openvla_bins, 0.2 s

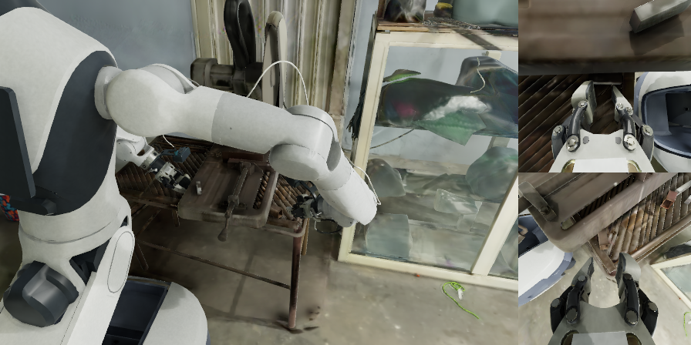R 107 108 1061, -53 9 84, 78 -35 52, 39. L -263 57 1237, 74 63 23, -20 54 -82, 27. Camera 749, -1 -84 -55

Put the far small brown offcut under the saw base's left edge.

128 128 128 128 128 128 81 129 128 127 128 128 128 53
